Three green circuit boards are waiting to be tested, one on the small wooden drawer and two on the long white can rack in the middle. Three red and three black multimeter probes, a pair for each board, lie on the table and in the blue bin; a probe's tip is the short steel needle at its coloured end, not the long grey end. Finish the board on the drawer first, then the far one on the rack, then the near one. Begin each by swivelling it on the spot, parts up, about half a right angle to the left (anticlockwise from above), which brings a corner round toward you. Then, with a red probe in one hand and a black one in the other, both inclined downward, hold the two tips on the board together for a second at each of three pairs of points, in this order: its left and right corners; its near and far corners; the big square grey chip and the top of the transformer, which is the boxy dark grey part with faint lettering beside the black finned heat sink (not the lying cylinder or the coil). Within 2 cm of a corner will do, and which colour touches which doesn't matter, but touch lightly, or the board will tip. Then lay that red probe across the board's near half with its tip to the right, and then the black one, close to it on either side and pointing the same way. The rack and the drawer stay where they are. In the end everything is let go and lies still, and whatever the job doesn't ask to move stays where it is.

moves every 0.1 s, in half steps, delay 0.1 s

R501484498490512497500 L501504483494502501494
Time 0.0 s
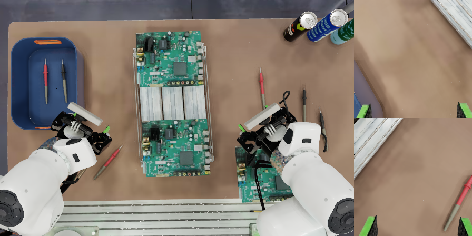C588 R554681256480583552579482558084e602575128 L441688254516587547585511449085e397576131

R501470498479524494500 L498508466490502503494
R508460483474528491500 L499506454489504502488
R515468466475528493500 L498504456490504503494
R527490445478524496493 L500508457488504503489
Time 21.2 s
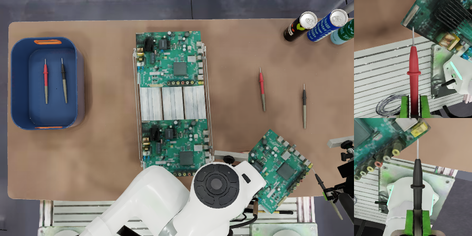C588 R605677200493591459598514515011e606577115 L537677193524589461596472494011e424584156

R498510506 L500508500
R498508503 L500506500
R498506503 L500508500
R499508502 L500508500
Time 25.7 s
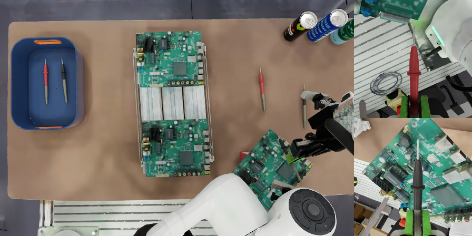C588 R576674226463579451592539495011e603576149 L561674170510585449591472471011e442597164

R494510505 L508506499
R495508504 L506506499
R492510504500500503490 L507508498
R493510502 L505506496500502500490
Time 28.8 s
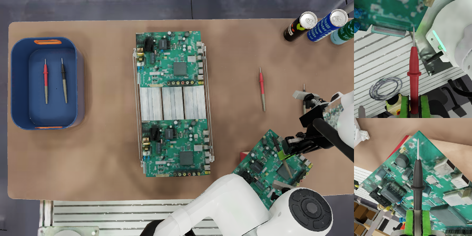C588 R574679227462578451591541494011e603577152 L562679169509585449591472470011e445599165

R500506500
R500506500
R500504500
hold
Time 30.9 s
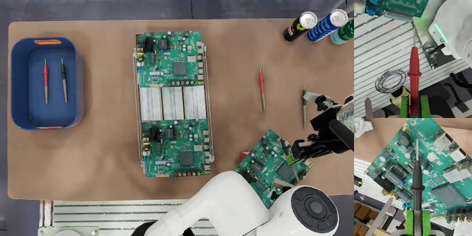C588 R579672223460578452591540490011e604576146 L556672174507585448590472467011e441597165

R551490466493506502490 L451490535493508502490
R548480463496506502490 L453480535494508501490
R546482459496506502490 L452482537497510500490
R535488451497508500490 L459486541496512502490
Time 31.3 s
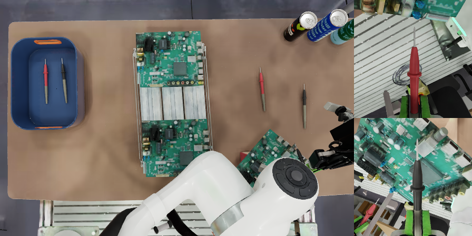C588 R589670216457576451590541484011e606575140 L546670182502583444588472462011e438596168

R524488445494510501490 L464488548496512502490
R498494443497510500490 L483492555496514502490
R481498445499510502490 L497498560497514500490
R468502453500510500490 L514500554499512502490
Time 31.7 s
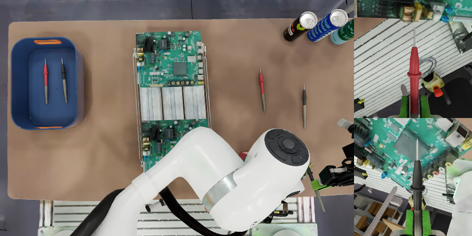C588 R590669206453575453588541477011e607575130 L540669193496582443585472455011e440601173

R471502463500510500490 L521500546499510502490
R475502473500508500490 L520496533500508500490
R486500485 L513496520
R490504490 L509498514500504500490
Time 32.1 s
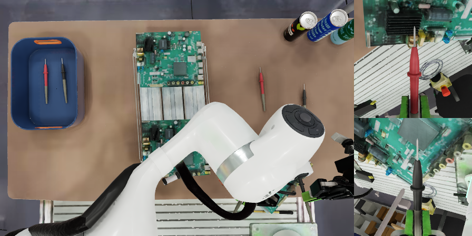C588 R585671200451575455587541472011e606576121 L544670201493582442582472451011e448612179

R492508494 L509500514
R489512492500502500490 L514504515
R490508493 L510506513500502500490
R493504492 L507500510
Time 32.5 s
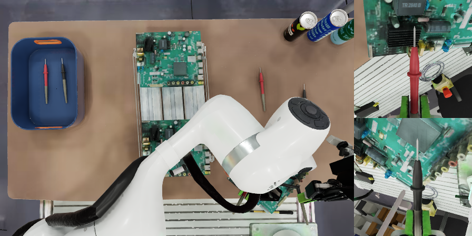C588 R583673198451575456587540471011e606576120 L546672203492581443581472449011e451618181

R493504492502502501490 L507498510
R492506494 L509502512500502500490
R492502494 L506502509e526550505
R495498496 L504498505
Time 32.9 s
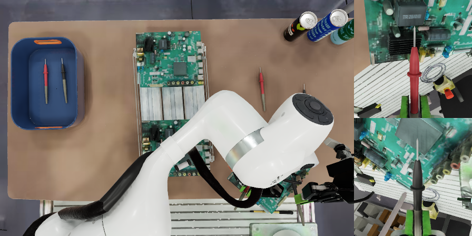C588 R582675197450575457586541471011e606576118 L547673205491582443580472448011e454624181

R498496499 L502494501e509516502
R500496500 L499492502e504512501
R500496500 L500496500
R500496500
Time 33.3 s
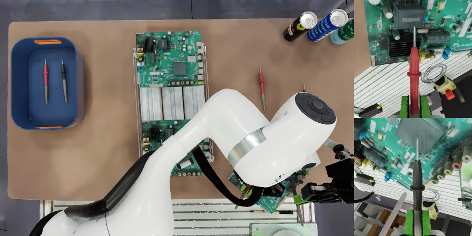C588 R582675197450575457586541471011e606576118 L547672205491582443580472447011e456626181

hold
hold
hold
hold
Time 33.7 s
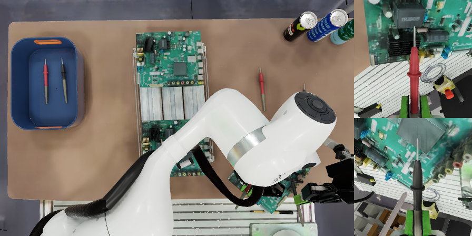C588 R582674197450575457586541471011e606576118 L547672205491582443580472448011e455626182

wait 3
R500506500 L500506500
R500510500 L500512500
R500514500 L500514500
R499514502 L500510500
R499512502 L500504500
R499510502 L500506497
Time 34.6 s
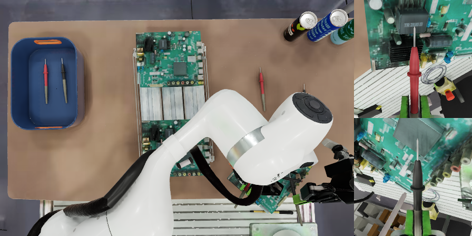C588 R582676197450575457586541471011e606576119 L547674205491582443581472448011e455625182

R497508500 L500506497
R497508500 L500506497
R497508498 L500506497
R498508499 L500506497
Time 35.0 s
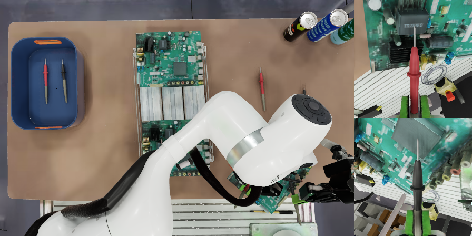C588 R582677197450575457586541471011e606576119 L547675205491582443581472448011e454624182

R497506500 L500504497
R497504500
R497504500
R500504500
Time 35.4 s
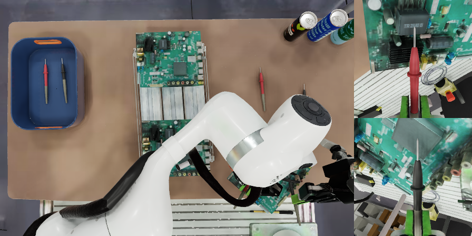C588 R582677197450575457586541471011e606576119 L547675205491582443581472448011e454623181

R500504500
R500504500
R500504500
hold
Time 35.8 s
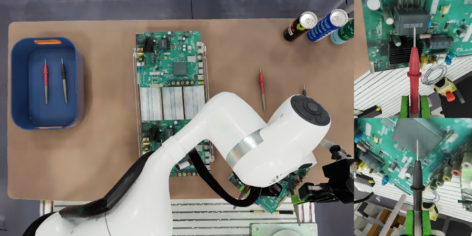C588 R581678197450575457586541471011e606576119 L547676204491582443580472448011e454623181

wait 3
L500502500
R500502500
hold
hold
R500502500
hold
L500502500
hold
hold
R514476501501508498490 L504486501505506496490
R528450499502514494490 L510472500511512496490
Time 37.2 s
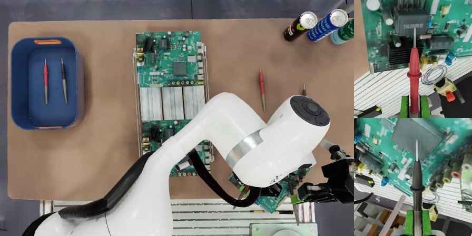C588 R582678197450575458586540469011e606577116 L548676204491582444579471446011e454623181

R554450496506522492490 L516474499518518493490
R566472492506526489490 L517490498519520492490
R570496493506528489490 L519508502519522492490
R569498495505528486490 L516506502519522492490
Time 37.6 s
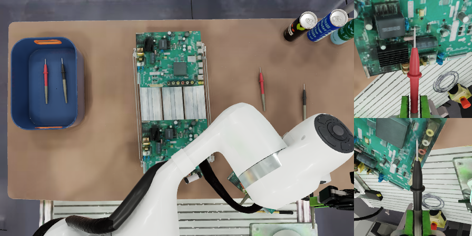C588 R594672197448580471582536455011e604580106 L551674204489589456569475432011e457622177

R566490495506530485490 L518500499519522492490
R568492494506532485490 L518502499518522493490
R559496495505534484490 L516504502516524495490
R551496496503534482490 L520504503516526495490
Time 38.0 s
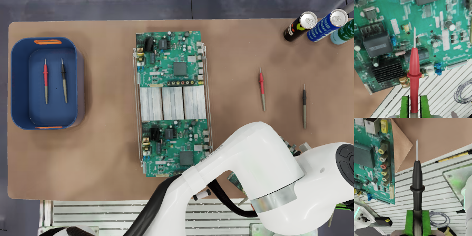C588 R608671197453587486573530438011e599583098 L555675204488595470555481419011e458619173

R538498496503532482490 L523502500515526494490
R532500494502532481490 L522502501515524494490
R524502495501534483490 L522502501512524494490
R521502496499534482490 L520502500512526494490
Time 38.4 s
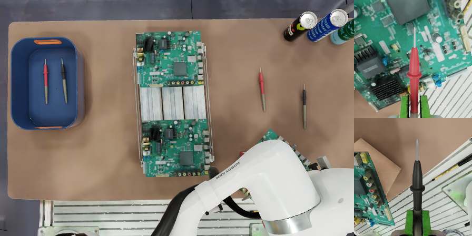C588 R615671197463593498559522422011e591588091 L560676205488598482538488408011e460620170

R521502496499532482490 L521502499512526494490
R521502496499532479490 L522502501513526492490
R521502496497534480490 L517502501510526490490
R521502496497534480490 L517500501510524487490
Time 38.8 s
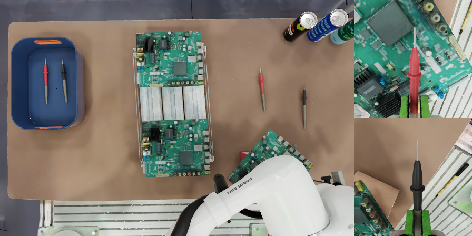C588 R620672197476597505540515410011e583593087 L565677204491599493518495402011e460617167

R521502496495532481490 L516504499510524487490
R521502496495532481490 L518508499510526487490
R519502495493530482490 L514520495504516491490
R518502496495524486490 L504526498502506494490
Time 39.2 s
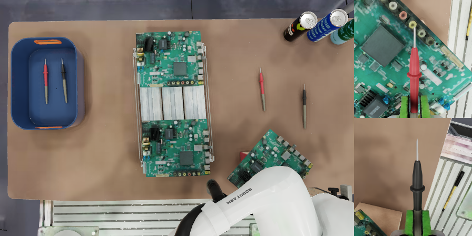C588 R624673197491599506519508402011e576596087 L569680204499600500502500400011e456611166

R512500497494518491490 L500526500
R508498499495512494490 L502512497501502498490
R507498498495510494490 L501506496
R508498499495512494490 L501508498
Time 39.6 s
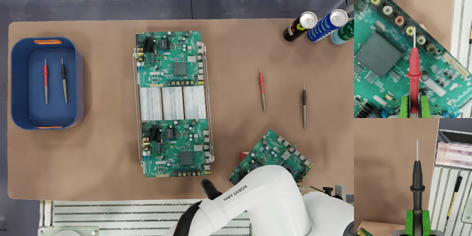C588 R626673196497600504510504401011e572596088 L569684205500600500500500400011e455610167

R510498497495512494490 L500512497
R510498497495512494490 L500510500
R508496499496512495490 L501510498
R508496499496510495490 L501510498
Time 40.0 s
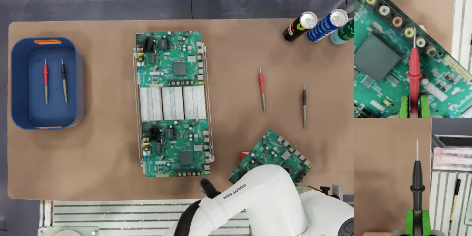C588 R628674196502600502501502400011e570596090 L569687205500600500500500400011e455610167

R504496498497506498490 L501504498
hold
L500496500
L500496500
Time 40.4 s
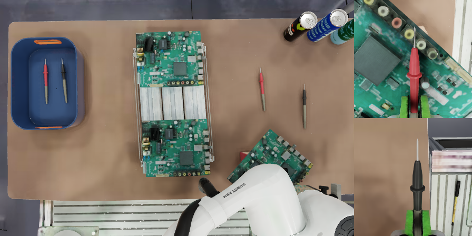C588 R628673196503600501499501400011e569596091 L569688205500600500500500400011e455611167

L500496497
hold
hold
hold
hold
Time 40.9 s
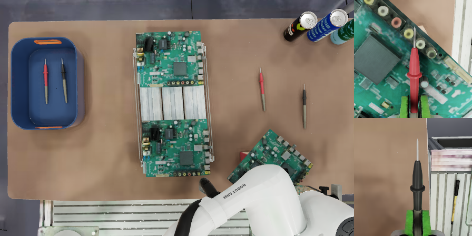C588 R628673196503600500498500400011e569596091 L569688204500600500500500400011e455610167

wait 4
L500500500500500500514
L500500500500500500509
L500500500500500500509
hold
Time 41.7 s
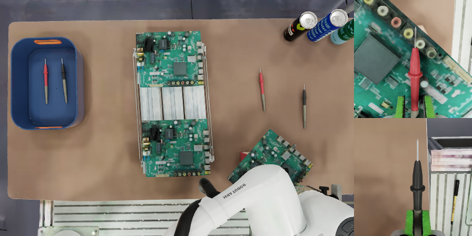C588 R628673196503600500498500400011e569596091 L569688204500600500500500400019e455610167

hold
hold
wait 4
R492502501 L498470503
R482502501 L495440504
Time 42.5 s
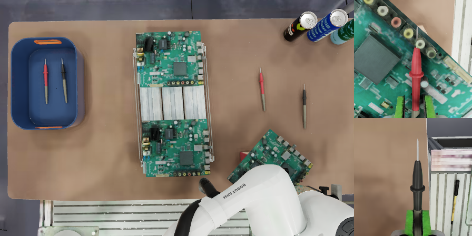C588 R628673196502600500498500400011e569596091 L569687204500600500501500400019e455610167

R474502501 L492418504
R484502498 L493452500498500499500
R484502498 L473486512500492497500
R480504497 L450502523500486497500
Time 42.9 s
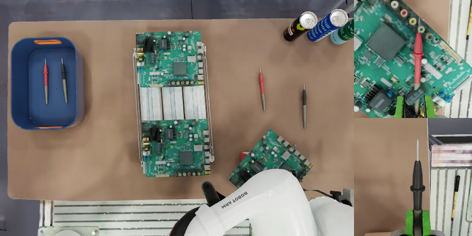C588 R624673196502600500498500400011e569597089 L567676206501600501503501400019e451606166

R473502499 L435488529501484496500
R474502498 L436488524502484497500
R477504497 L440504522502484497500
R477504497 L438510526501484498500
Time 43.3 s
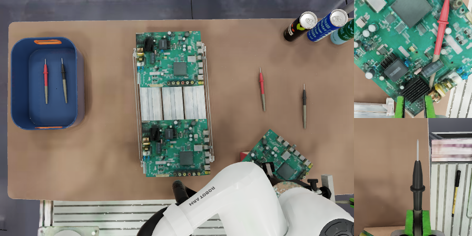C588 R619674196502600500499500400011e569599087 L553674212502600502515502401019e441596164

R476504499 L434504530501484496500
R474502498 L435500529502484497500
R476502499 L438504526502484497500
R476502499 L438506526502484497500
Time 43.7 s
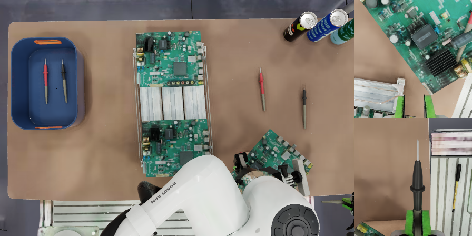C588 R615674196502600500499500400011e569600085 L539675218503600504527503404019e432589161

R476504499 L438502528502484497500
R476504499 L437502527502484497500
R477504497 L438502528502484497500
R475502496e493516490 L438504528502484497500
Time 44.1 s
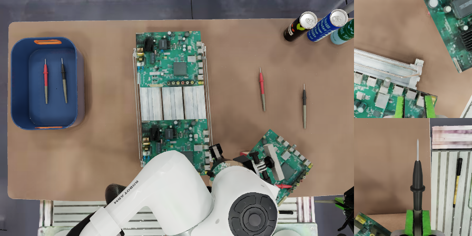C588 R610675196502600500499500400011e569602083 L526675224504600507538505408019e424584157

R475502496e493516490 L438502528502484497500
R476502499 L439500527502484497500
R478504499 L437502527502484497500
R476504499 L437502527502484497500
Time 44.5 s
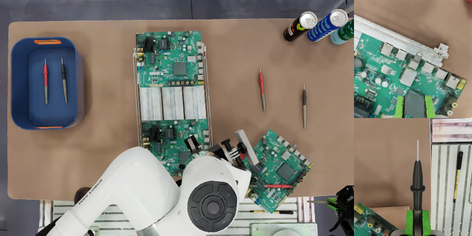C588 R605675196502600500499500400011e569604082 L513676230504599509549506413019e418581153

R476504499 L438502528502484497500
R476502499 L438502528504484498500
R477502497 L438502528504484498500
R477502497 L437502530504484498500
